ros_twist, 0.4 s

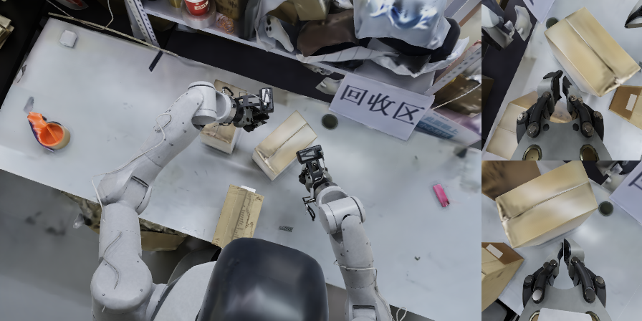R 462 -78 147, 58 42 -70, 58 -81 0, 0. L 551 92 165, 27 -66 -70, -93 -37 0, 0. Camera 183 45 1206, 21 7 -98, 31 -95 0

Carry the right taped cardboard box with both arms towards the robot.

right_twist: {linear: {x: 0.004, y: 0.016, z: -0.006}, angular: {x: -0.03, y: 0.04, z: 0.02}}
right_gripper: {position: 0.000}
left_twist: {linear: {x: 0.008, y: -0.012, z: -0.010}, angular: {x: -0.01, y: 0.00, z: -0.02}}
left_gripper: {position: 0.000}
